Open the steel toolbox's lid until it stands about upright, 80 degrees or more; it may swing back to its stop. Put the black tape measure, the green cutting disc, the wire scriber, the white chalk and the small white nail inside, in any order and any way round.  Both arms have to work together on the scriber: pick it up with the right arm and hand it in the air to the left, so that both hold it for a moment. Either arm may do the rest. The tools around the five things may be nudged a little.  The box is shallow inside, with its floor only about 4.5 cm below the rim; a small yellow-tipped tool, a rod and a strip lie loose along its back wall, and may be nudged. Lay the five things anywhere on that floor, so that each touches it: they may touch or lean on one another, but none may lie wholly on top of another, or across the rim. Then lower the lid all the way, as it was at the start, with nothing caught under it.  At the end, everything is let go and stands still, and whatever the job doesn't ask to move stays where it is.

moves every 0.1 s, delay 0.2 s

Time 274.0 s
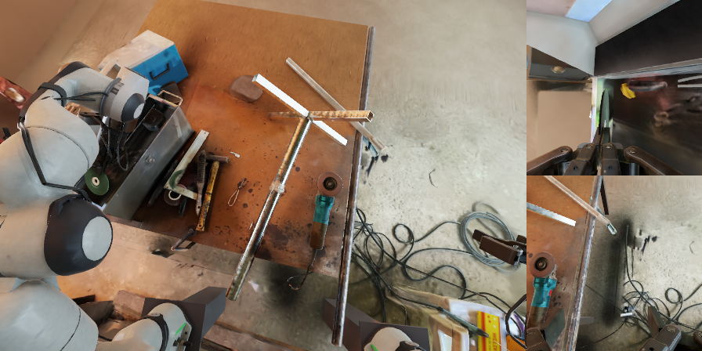C571 R624633260502587550599504488088e592589112 L357677314447554435521583552003e408590254

L514513504500498495497
L514513503500497495497
L514513503500497495497
L514511503500497495497
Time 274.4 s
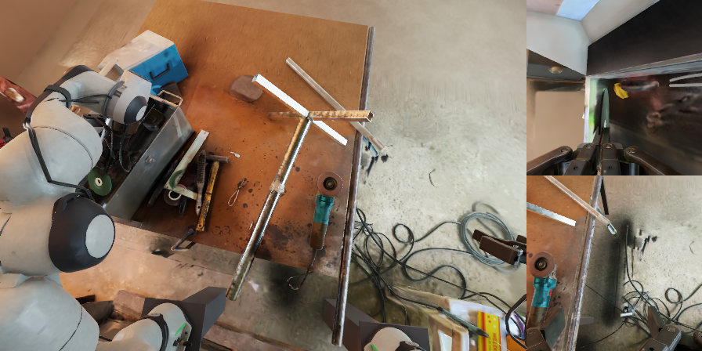C571 R624633260502587550599504488088e592589112 L357680314447554435521583552003e408591255

L513508503500498495497
L513506503501498495497
L513504503501498495497
L513503502500498495497
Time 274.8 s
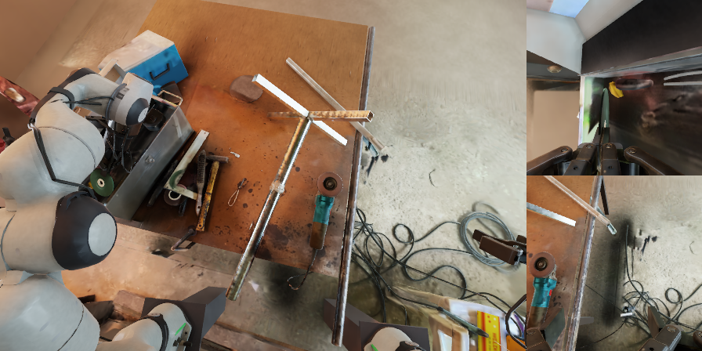C571 R624633260502587550599504488088e592589112 L357682314447554435521583552003e408592256

L513503501500497495497
L511501502500498496497
L507500502
L505500501
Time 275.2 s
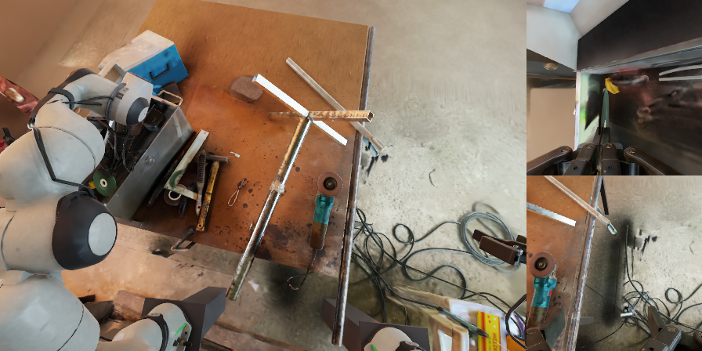C571 R624633260502587550599504488088e592589112 L359683314449556435522582553003e408592256

L504500500
L502500499
hold
hold
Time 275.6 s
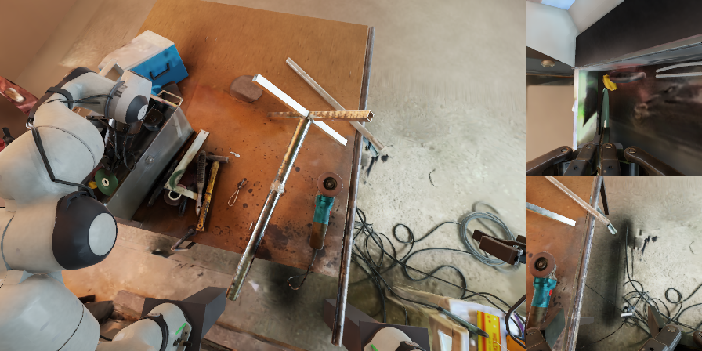C571 R624633260502587550599504488088e592589112 L360683315451558435523581554003e408592256

hold
hold
hold
hold
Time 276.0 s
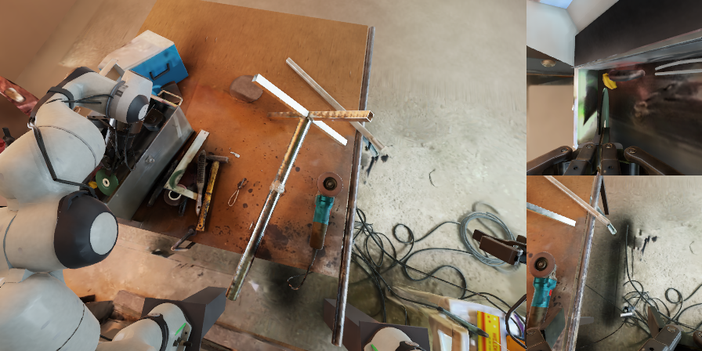C571 R624633260502587550599504488088e592589112 L361683315451557434524581553003e408593256

L500500500500500500524
L500500500500500500524
L500500500500500500524
L499499500500500500512
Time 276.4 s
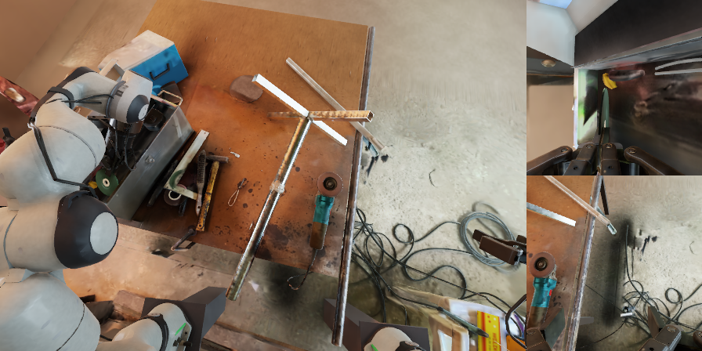C571 R624633260502587550599504488088e592589112 L361683315451557434524581553009e408593256

hold
L499498500
L499498500
L499498500
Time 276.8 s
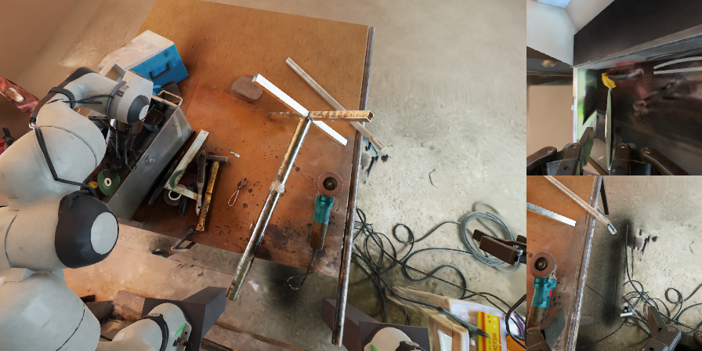C571 R624633260502587550599504488088e592589112 L361684315451557434524581553027e408593256

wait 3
L500506501503501498500
L500512502507501496500
L501521503511502493500
L501528501515502491500
L505522503513502492500
L510514506511501494500
L515496512507500496500
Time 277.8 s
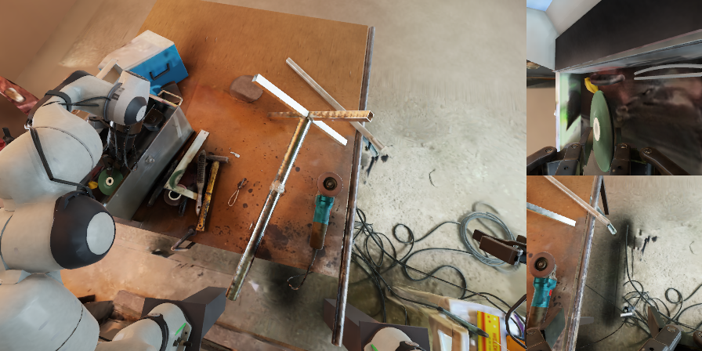C571 R624633260502587550599504488088e592589112 L360689318453565440529576559027e407592256

L518483518505500498500
L521464522504500499500
L522449524
L528452521502503497500
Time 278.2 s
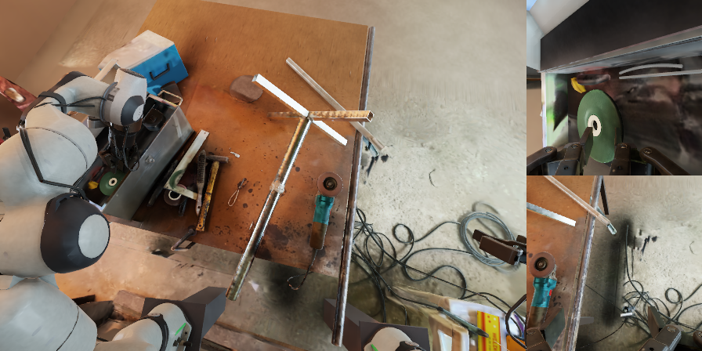C571 R624633260502587550599504488088e592589112 L363689322455570444532571563027e406590254

L533461518502507495500
L540478512502512492500
L545489507501516490500
L548496503501517489500
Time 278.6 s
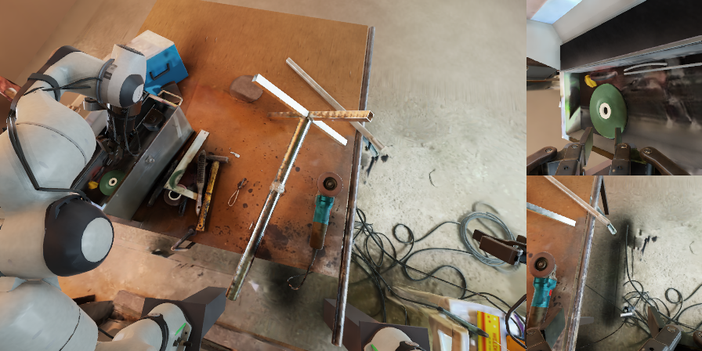C571 R624633260502587550599504488088e592589112 L370675329455572447536569563027e408590254

L549500500502518489500
L548502499503518489500
L547502497503518489500
L547503497503518489500
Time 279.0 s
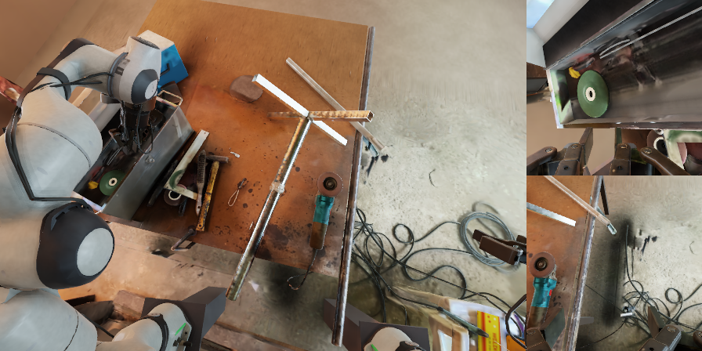C571 R624633260502587550599504488088e592589112 L384673332455577455553564556027e412587251

L547505498504518489500
L546508499504518490500
L546511500503518490500
L545514502503518489500
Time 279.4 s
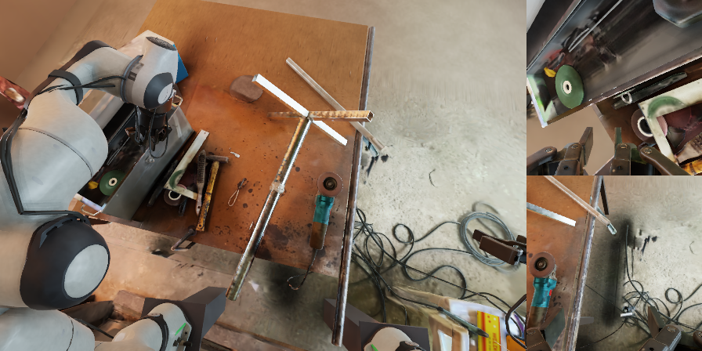C571 R624633260502587550599504488088e592589112 L399673334456582464568557546027e414583247

L544517504503519488500
L542520506503520488500
L541522506503521488500
L539524507503520488500
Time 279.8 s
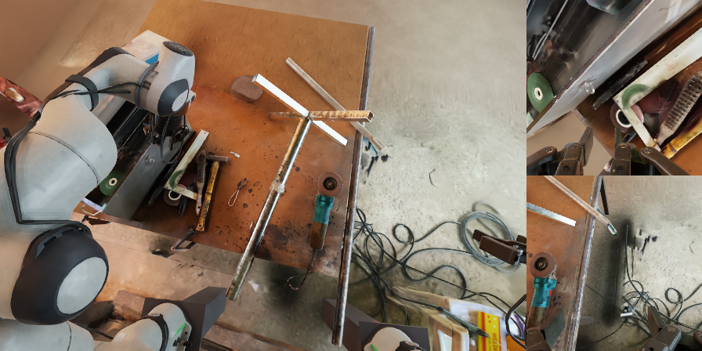C571 R624633260502587550599504488088e592589112 L412677337460587473581548533027e416581245

L539526507503519488500
L537528508503518488500
L537529509503518488500
L538532511503518488500
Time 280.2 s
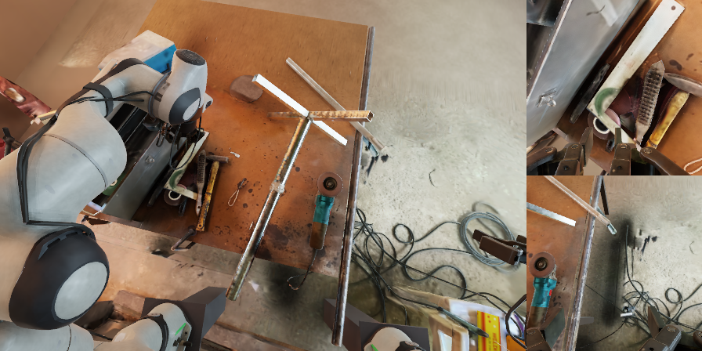C571 R624633260502587550599504488088e592589112 L424684341465592482591538516027e417581245

L539533512502518488500
L539535513502518488500
L539535514502518488500e503510510
L539535514502517487500e503511511
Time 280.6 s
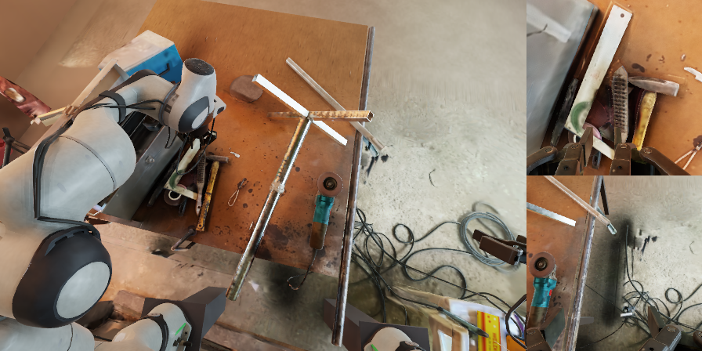C571 R624633260502587550599504488088e592589112 L434691345472595489596528499027e418582246

L539534514502517487500
L540533514502517488500
L542532515502518488500
L543531516502518488500
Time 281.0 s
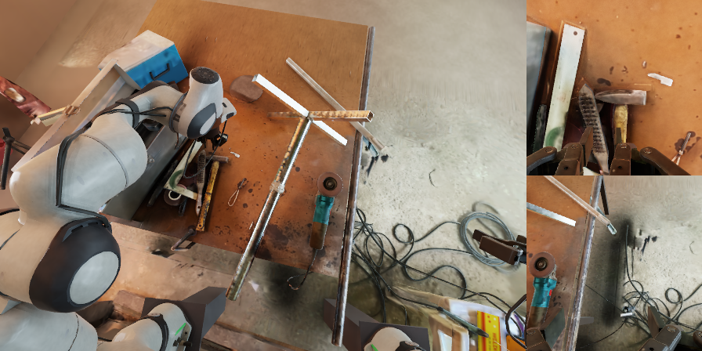C571 R624633260502587550599504488088e592589112 L444700349482598494597517482027e418586250

L543530517502517488500
L533523514502512490500
L528523513502511490500
L524521512502511491500
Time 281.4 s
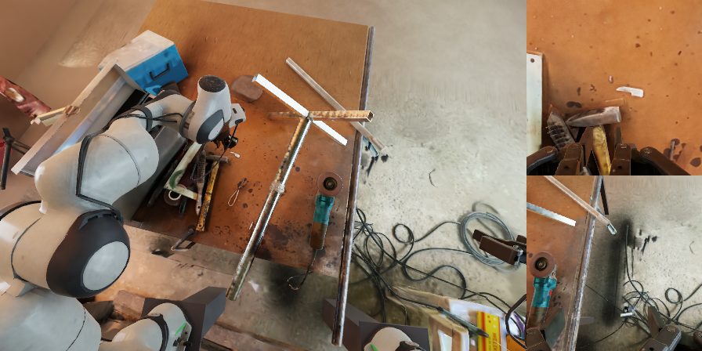C571 R624633260502587550599504488088e592589112 L455708353490600498593508465027e419590253

L520518510501509492500
L517519507501506493500
L515518506501503495500
L513517504501501496500
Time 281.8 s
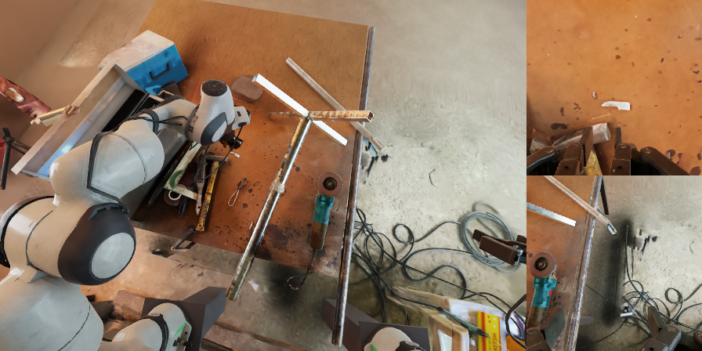C571 R624633260502587550599504488088e592589112 L460714355496600499590504456027e419594257

L512516504501501496500
L512514504501501497500
L512513504501501497500
L512513504501501497500
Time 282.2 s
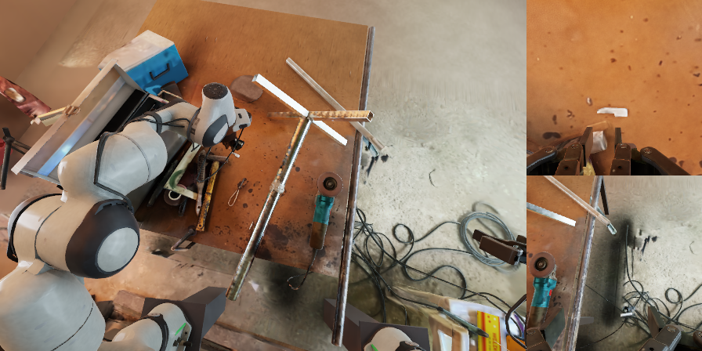C571 R624633260502587550599504488088e592589112 L461718356497600499589502455027e419597258

L511513504502501497500
L511510503502501498500
L510508503
L509505502
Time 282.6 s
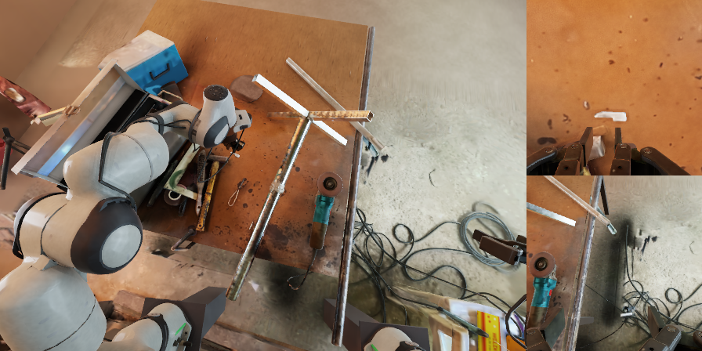C571 R624633260502587550599504488088e592589112 L461721356498600499589501455027e419598259

L509504503
L509503503
L509503503
L507504502
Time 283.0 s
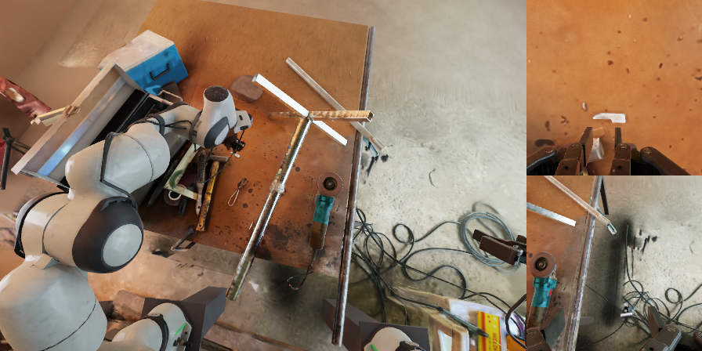C571 R624633260502587550599504488088e592589112 L462721356499600499589501455027e419599260

L505503501
L502502501
hold
hold
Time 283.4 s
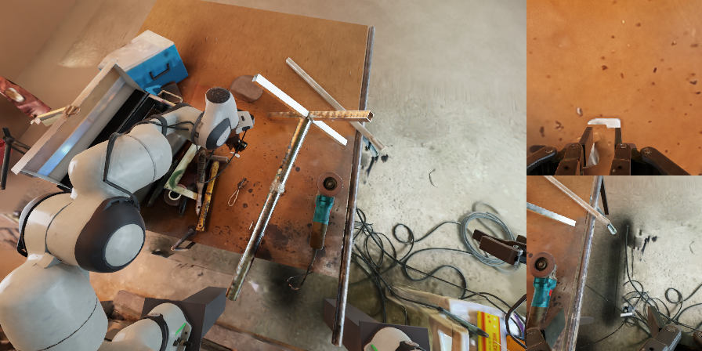C571 R624633260502587550599504488088e592589112 L464722357500600500589500454027e419599260

hold
hold
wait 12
L497509496499500500536
L494517494499500500536
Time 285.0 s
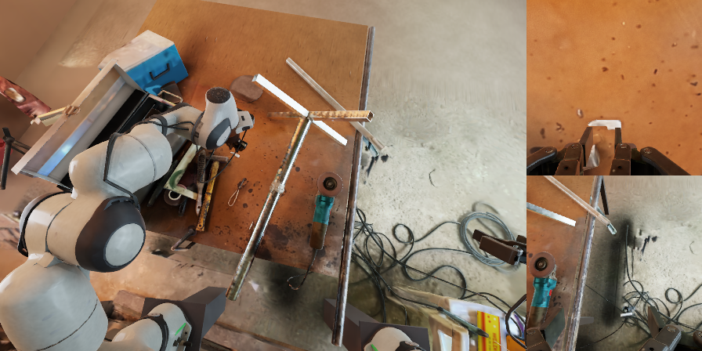C571 R624633260502587550599504488088e592589112 L464722357500600501589500454027e419600260

L494524493500500500535
L495527494500500500522
L497525496501500499508
L498520497
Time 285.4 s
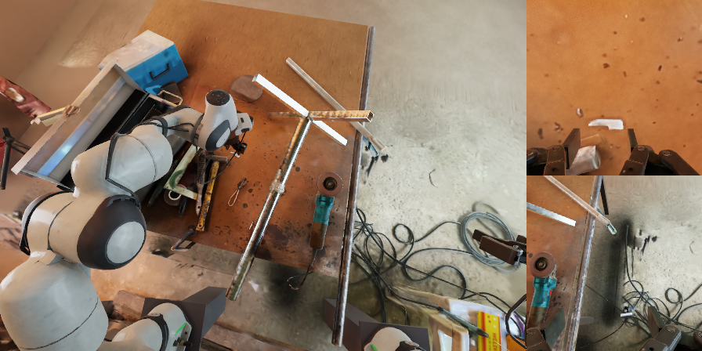C571 R624633260502587550599504488088e592589112 L463726356499600499589500454058e419601261

L498516498
L498510499
L498507499
L498506500
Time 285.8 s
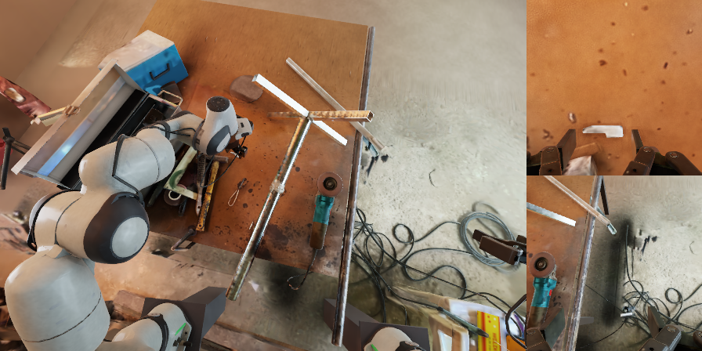C571 R624633260502587550599504488088e592589112 L463732356501600499589499454063e418604263

L497506500
L497507500
L497508500
L497508500
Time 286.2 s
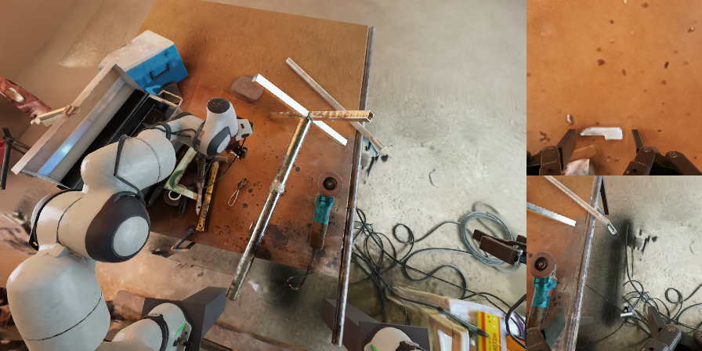C571 R624633260502587550599504488088e592589112 L463733355501600499589499454063e418605263

L497508500
L497507501
L497506501
L497505501
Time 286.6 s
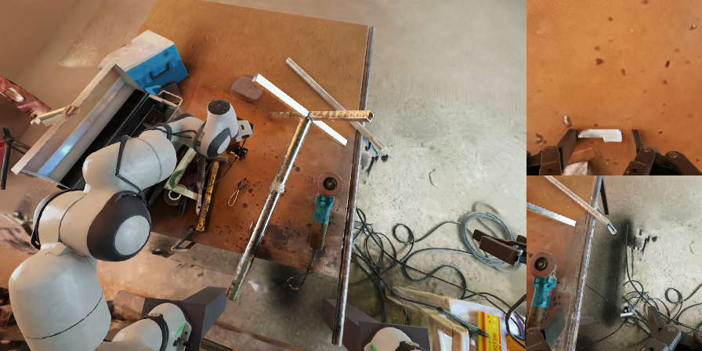C571 R624633260502587550599504488088e592589112 L463735355501600499589499454063e418605263

L497505501
L497505501
L497505501
L497505500
L497505500
L497505500
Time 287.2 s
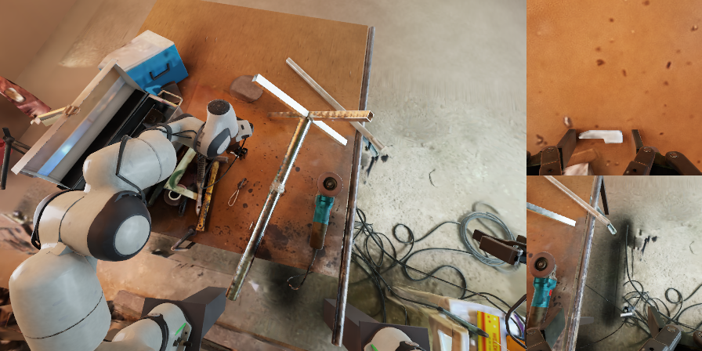C571 R624633260502587550599504488088e592589112 L463735356501600500589499454063e418605263

L497505499
L498505498
L498505498
L498505498
L498505498500500501460
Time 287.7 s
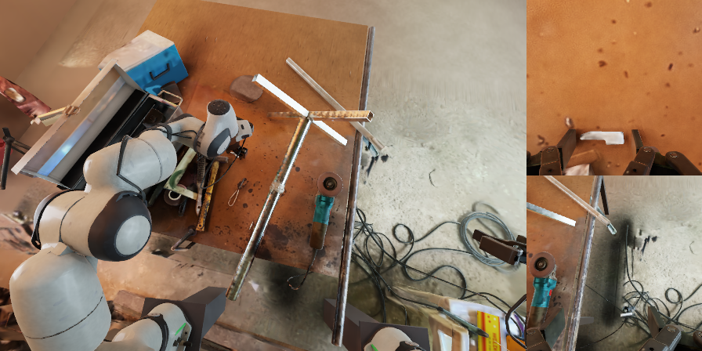C571 R624633260502587550599504488088e592589112 L463735356501600500589499454063e419605263

L498505498500500501460
L498505498500500501460
L499505495499500501460
L499505495499500501460
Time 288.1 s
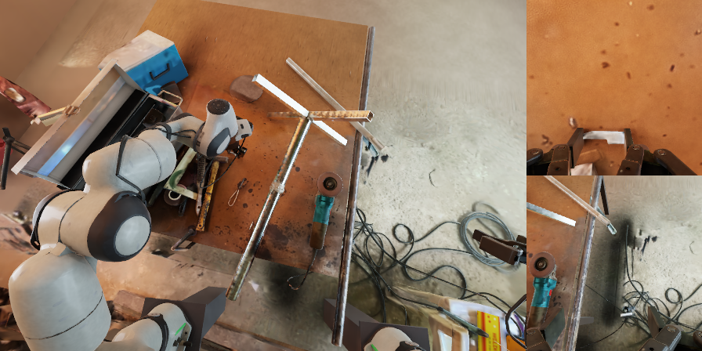C571 R624633260502587550599504488088e592589112 L462734356501600501589500454047e419605263

L499505495499500501460
L499505495
L499505495
L499505495
L499505495
L499505495
L499505495
L499505495
L499505495
L499505495
L499505495
L499505495
L499505495
L498493495
L498482495
L492468493499498501490
L487454492499497501490
L479447488499490501490
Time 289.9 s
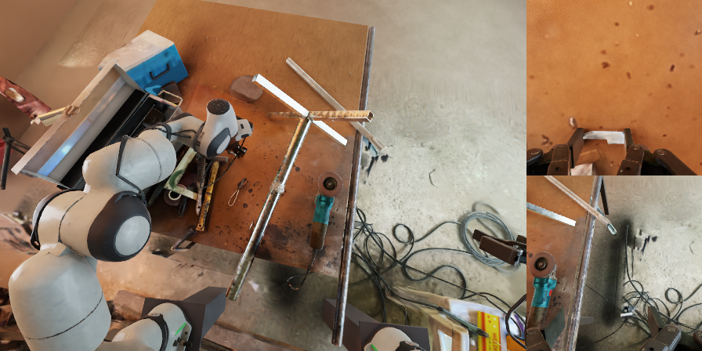C571 R624633260502587550599504488088e592589112 L462734357500600501589500454047e418604263

L473445483499484501490
L469447478499480500490
L468450475498479499490
L466452474498479499490
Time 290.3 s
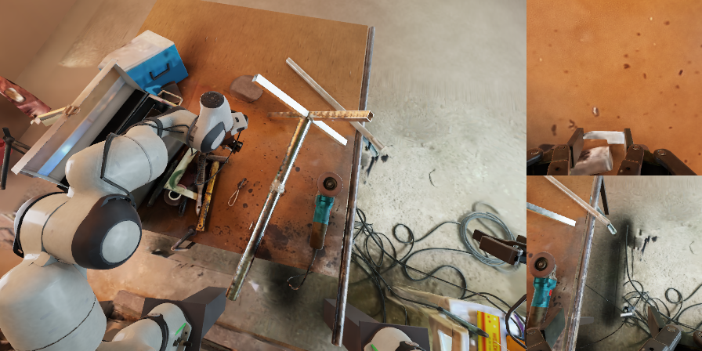C571 R624633260502587550599504488088e592589112 L457724358499600504593503463047e417599260

L466453474498479499490
L467453474499479499490
L468453474499479499490
L468453474499479499490
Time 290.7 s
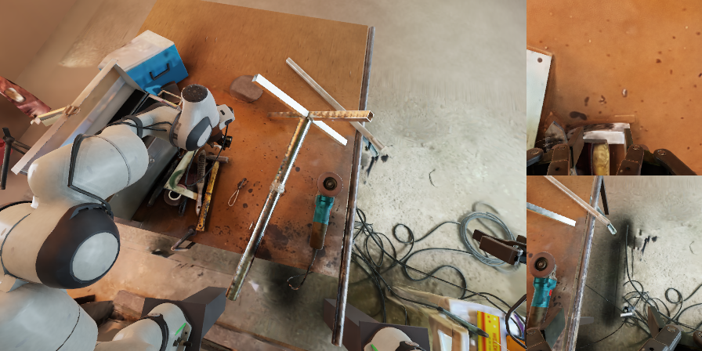C571 R624633260502587550599504488088e592589112 L447713356498600505598503483047e413589253

L468453474498479499490
L468453474498479499490
L469453475499479499490
L470453475499479498490
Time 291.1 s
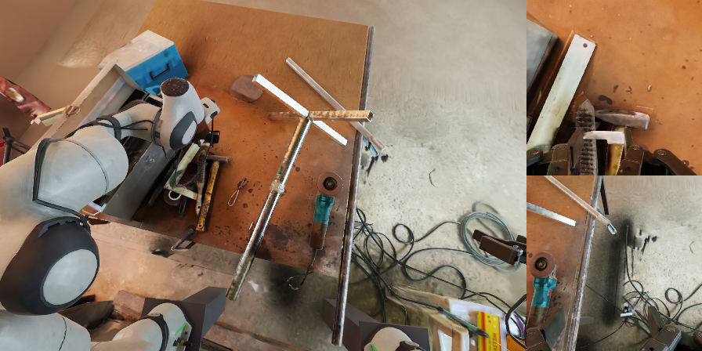C571 R624633260502587550599504488088e592589112 L437703353496600505600503503047e411582246

L471454475499479498490
L471454474499479498490
L471455475500479498490
L470457475500477498490
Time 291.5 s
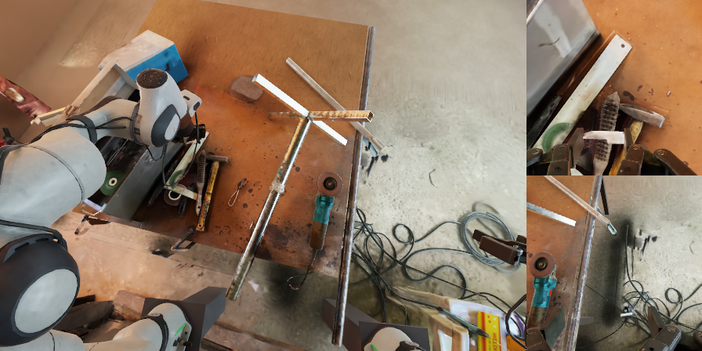C571 R624633260502587550599504488088e592589112 L427692350495600506597504524047e410576239

L469460475500475498490
L467464474500476498490
L466468475500478497490
L465472475500480497490
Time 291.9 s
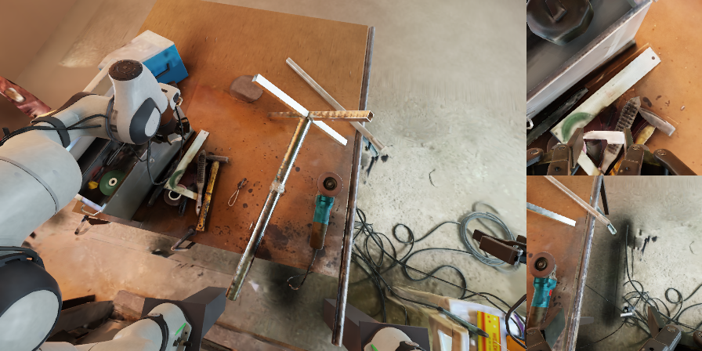C571 R624633260502587550599504488088e592589112 L416682348492599507589504545047e409571233

L464475475500480497490
L463480476500480497490
L463483476500480497490
L463486477500480496490
